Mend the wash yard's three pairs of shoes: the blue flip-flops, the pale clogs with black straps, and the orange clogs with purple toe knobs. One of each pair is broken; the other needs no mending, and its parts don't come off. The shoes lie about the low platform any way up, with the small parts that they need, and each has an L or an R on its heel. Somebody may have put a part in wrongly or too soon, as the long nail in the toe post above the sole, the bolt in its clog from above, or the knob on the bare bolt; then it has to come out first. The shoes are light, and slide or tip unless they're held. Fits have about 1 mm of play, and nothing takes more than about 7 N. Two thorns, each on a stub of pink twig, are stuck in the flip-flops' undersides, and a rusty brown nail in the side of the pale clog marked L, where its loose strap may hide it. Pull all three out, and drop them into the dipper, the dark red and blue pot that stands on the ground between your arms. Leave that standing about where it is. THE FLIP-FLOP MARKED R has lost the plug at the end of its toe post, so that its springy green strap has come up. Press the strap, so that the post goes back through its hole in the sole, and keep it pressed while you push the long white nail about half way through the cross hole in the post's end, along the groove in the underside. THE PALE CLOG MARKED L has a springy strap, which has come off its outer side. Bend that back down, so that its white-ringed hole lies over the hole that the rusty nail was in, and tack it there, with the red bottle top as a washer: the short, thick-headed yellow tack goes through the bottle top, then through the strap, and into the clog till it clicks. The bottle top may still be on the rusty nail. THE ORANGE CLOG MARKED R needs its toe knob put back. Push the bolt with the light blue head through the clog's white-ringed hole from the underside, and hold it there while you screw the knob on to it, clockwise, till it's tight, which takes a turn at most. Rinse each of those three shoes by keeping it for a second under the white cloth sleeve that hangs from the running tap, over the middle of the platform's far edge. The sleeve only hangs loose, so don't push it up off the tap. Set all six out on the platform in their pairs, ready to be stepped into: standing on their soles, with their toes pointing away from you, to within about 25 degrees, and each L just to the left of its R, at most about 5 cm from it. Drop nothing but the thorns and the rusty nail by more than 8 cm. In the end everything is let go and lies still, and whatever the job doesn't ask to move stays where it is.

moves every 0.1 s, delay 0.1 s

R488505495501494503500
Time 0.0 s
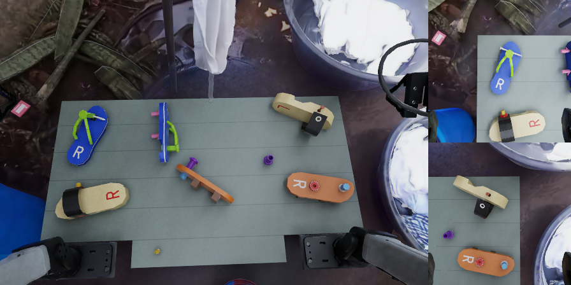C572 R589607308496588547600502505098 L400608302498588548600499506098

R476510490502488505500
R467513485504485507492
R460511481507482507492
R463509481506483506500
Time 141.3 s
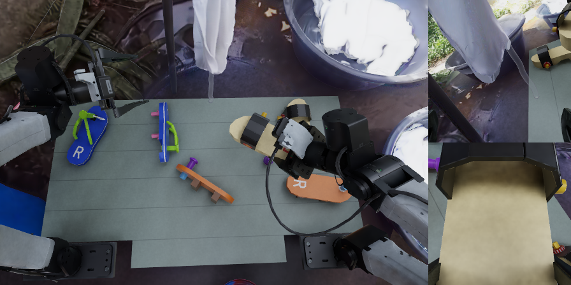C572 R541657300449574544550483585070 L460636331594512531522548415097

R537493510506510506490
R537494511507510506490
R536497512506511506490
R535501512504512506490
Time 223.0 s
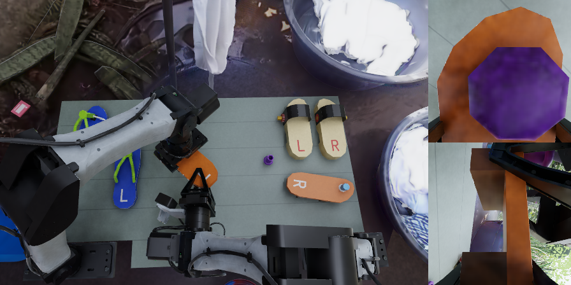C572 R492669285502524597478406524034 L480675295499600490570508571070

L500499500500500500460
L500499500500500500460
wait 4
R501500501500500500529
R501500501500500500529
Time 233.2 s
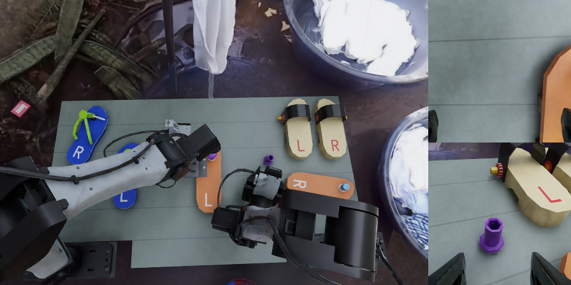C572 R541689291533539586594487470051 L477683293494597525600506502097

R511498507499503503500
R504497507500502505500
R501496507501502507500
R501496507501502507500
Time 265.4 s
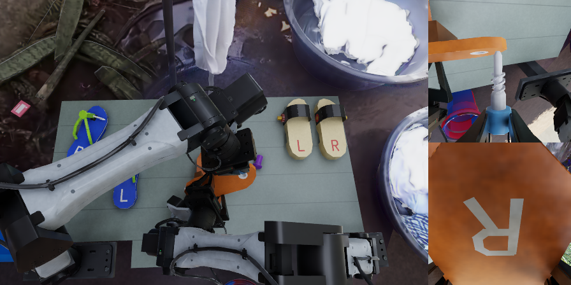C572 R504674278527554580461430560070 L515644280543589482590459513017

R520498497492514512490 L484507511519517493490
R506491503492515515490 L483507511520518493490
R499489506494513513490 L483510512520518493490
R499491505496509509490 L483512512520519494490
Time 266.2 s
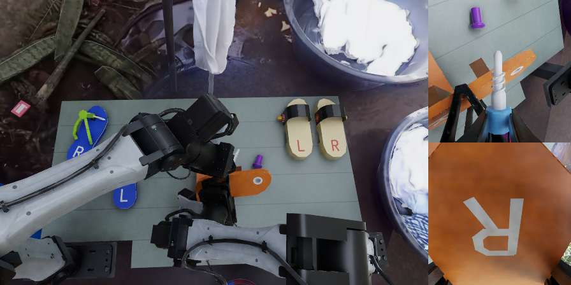C572 R509673278532561572479430569070 L508650283557582499577447464017

R495493501498502504490 L485510507520520493490
R495494501498502503490 L486510506520520492490
R497496500 L486509505519521492490
L487510504519521492490
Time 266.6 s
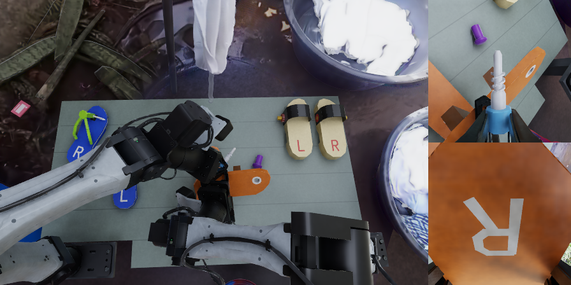C572 R508672278532563571483431570070 L504653285564576506564451441017

L487510504519521492490
L487510503519521492490
R501500500500501501490 L488509503520521492490
R501501499499501501490 L488509502520522491490
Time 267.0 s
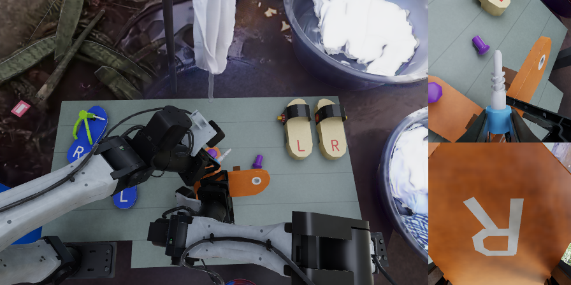C572 R508672278532564570483431571070 L501657287572568509548459422017

R502501499498503502490 L489511501517520493490
R503501499498505503490 L491511500513517495490
R503501500498505503490 L494509500510514496490
R502501500498505503490 L494509500507511497490
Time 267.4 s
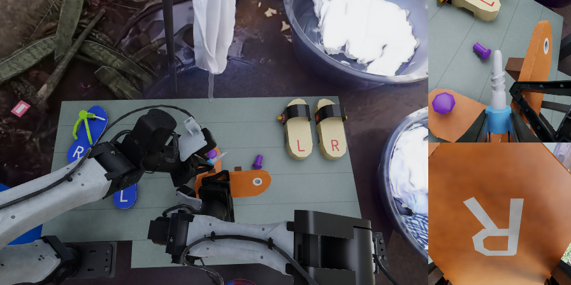C572 R509672278533566568487432572070 L498660287578562507532470410017

R501501500498504503490 L494511501506509497490
R501500501498505503490 L494512502506509497490
R502498502498505504490 L494513504506510496490
R502498503499505504490 L494514504505510496490
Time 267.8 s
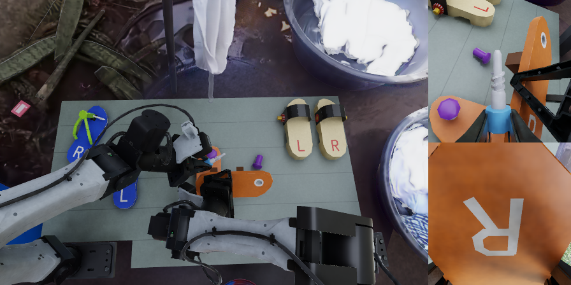C572 R510672278535568565492433574070 L497660288581558507525477406017

R501498502499503503490 L495514501503508498490
L496511499500506500490
L498509499499504500490
L498508501
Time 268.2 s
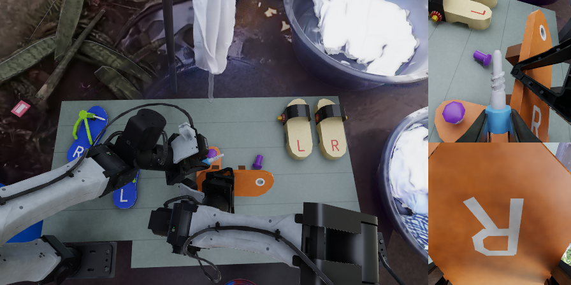C572 R510671279535569563496434575070 L497661288582556506520480404017

L497509501
L497509501
L498507501
L499503501
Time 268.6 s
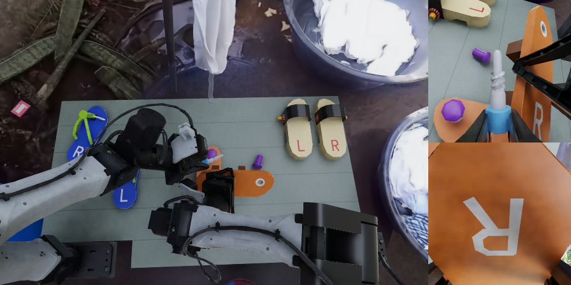C572 R510671279535569563496434575070 L496663288582557504519479404017

hold
hold
R500502499499503501490 L497497502502504495490
R501503497497505503490 L493494503505507491490
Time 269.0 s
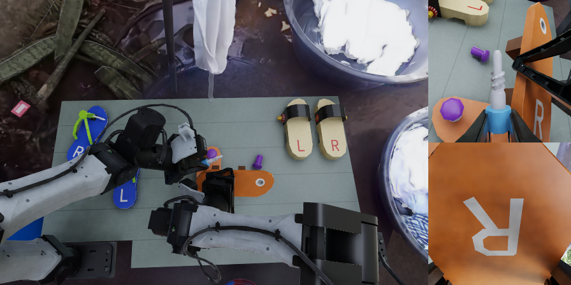C572 R510671279535570563497434575070 L496663288583556502517479404017

R503502498495509505490 L480497506507507489490
R506502498494512506490 L469502504506506489490
R505500499494513507490 L466505503505506489490
R505499499494515508490 L467506505505503491490
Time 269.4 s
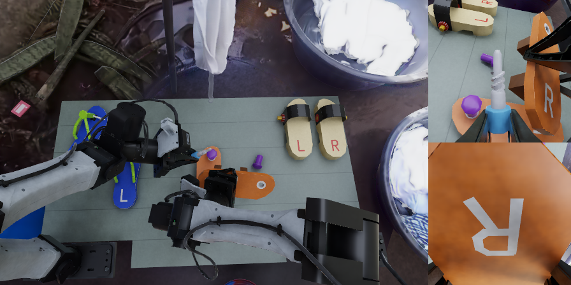C572 R512672279537575555509438578070 L486663294589545504513484402017

R505498499493517509490 L467508506504500493490
R505498498494515507490 L474507505503499495490
R504498498494517508490 L483506502501499497490
R504498497493519509490 L491504499
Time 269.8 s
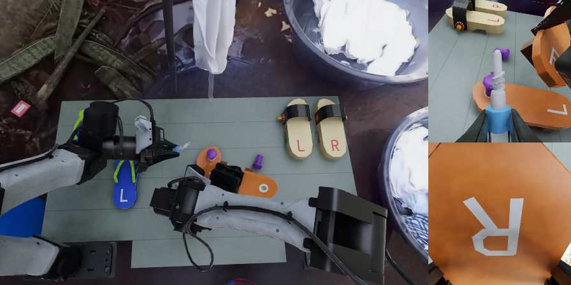C572 R513671280539580545526444578070 L477665297591540508515487402017

R504497497492522511490 L496502498
R504496497491523511490 L498502498
R502496495491524511490 L499502497
R501497494491524511490 L499502497
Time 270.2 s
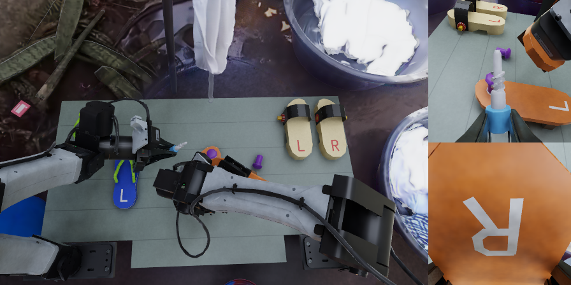C572 R515670280538587530550453573070 L476666297592539508514488402017

R501498493491524511490 L499501498
R500497493490524511490 L500502498
R499497493490525511490 L500502498
R498496492490525511490 L500502498
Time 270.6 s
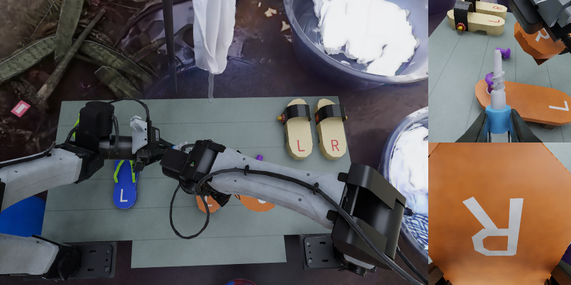C572 R516669280534593514572465561070 L476666297592539508514488402017

R497496492490525510490
R496496492489524510490
R495497492489524510490
R495498491489525510490
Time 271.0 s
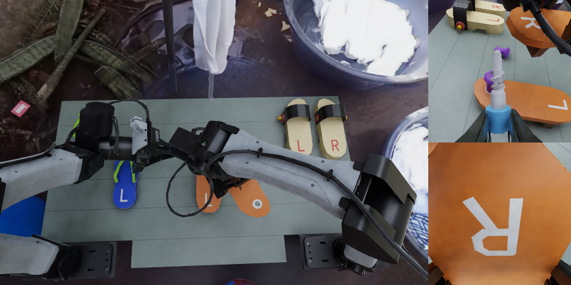C572 R516668280526597499588477542070 L476666297592539508514487402017

R497500489488525509490 L502500502499497502490
R500503487487525507490 L503500505498495503490
R500504487486525507490 L512491507500495504490
R499504487486525507490 L521481509503496503490
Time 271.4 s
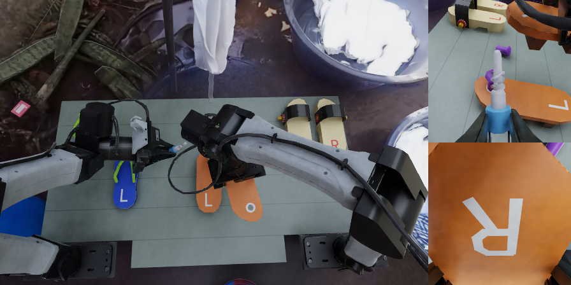C572 R516667280515598485597488520070 L476667297591541509517485403017

R497503488486525507490 L524478507504498503490
R496502488486525508490 L521476509505497503490
R496501489485524508490 L521479507503496503490
R496501489484524508490 L523481505502496504490
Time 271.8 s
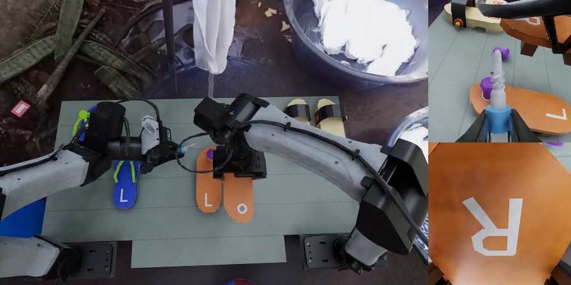C572 R515666280502597474600497495070 L482665296589544509517485403017

R495501490484524509490 L523480503502498502490
R494501490484524509490 L521478503504500501490
R495500490483524509490 L514479505505499499490
R494500491482524509490 L510480507505499499490
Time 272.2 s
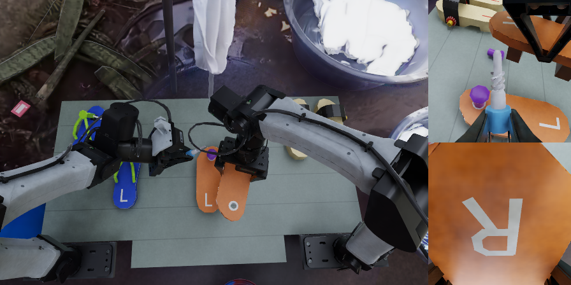C572 R513666281485593467595504470070 L487664294588548506516483403017

R495500492481523509490 L507481508505498499490
R495500492481523510490 L507481508505499498490
R495499493481523510490 L507481507505499498490
R495498493481522511490 L507482507505499498490
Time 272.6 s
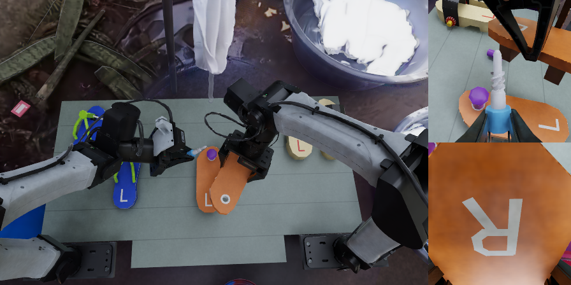C572 R513666283468587462584507447070 L487663294588547507517484403017

R495497494480522511490 L506485506505499499490
R496497494479521512490 L504492504
R497497495479521512490 L501497502
R498496496479521513490
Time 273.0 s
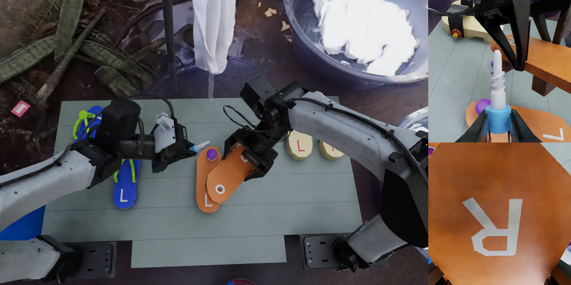C572 R512666286451578461569507428070 L489660296588546510517488402017

R499495496478520513490
R499495497477519514490
R500495498477519515490
R502496498477519516490
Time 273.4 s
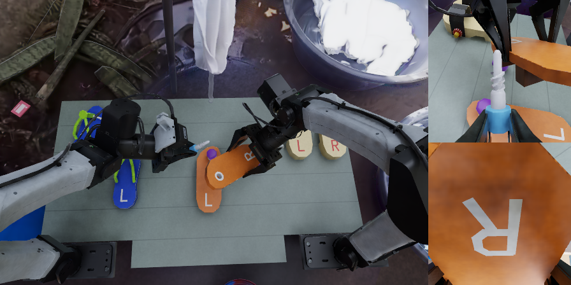C572 R513666289434566463551503414070 L489659296588546510518488402017

R504498497475518516490
R506499497474517516490
R507498498474516517490 L500501502499498501490
R509498499474515518490 L500503504499496502490
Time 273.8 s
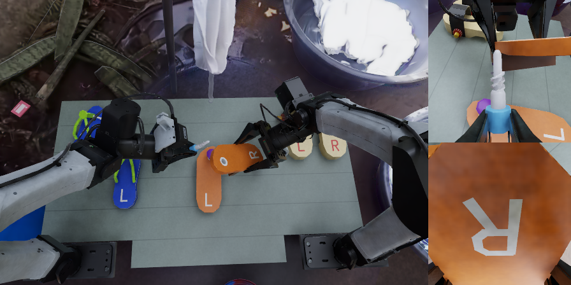C572 R516666293420551470532495406070 L489659296588547510518488402017

R510500500477513517490 L510503503497495505490
R510502500481511515490 L518503500495494507490
R506503497485507511490 L517502501496495506490
R502503492487503509490 L511506498496496505490
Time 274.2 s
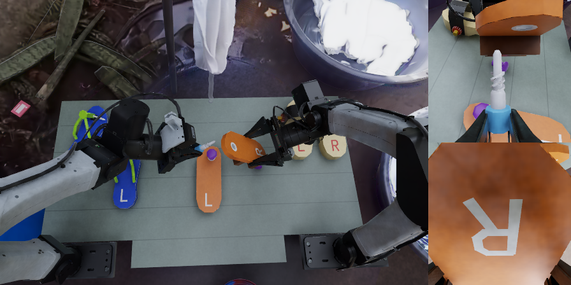C572 R520665297411539477520488403070 L494658295585551511521486403017

R499504490489501507490 L507508495496498504490
R499505489490500506490 L507509492496500504490
R499505490491500506490 L506507493496500503490
R499505490491500506490 L506506495497500503490
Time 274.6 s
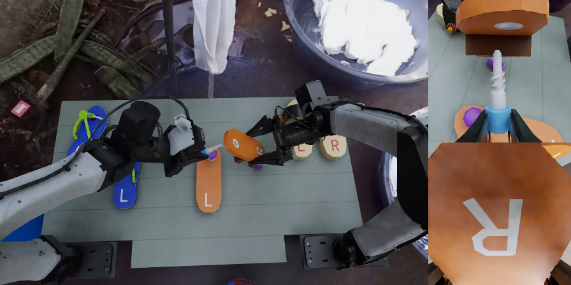C572 R520665298410538477519487403070 L496659293584554510522484404017

R499505490491500506490 L505507494497501502490
R499504491493500505490 L505506494497501502490
R499500496497500504490 L505507494497501503490
R499498499499500503490 L504507496498500502490
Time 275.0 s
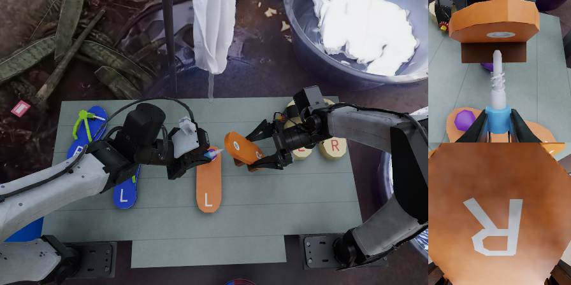C572 R520667295409533475520481404070 L498659291583555507520483404017

L502507498
L501507500
L500507500
L500507500
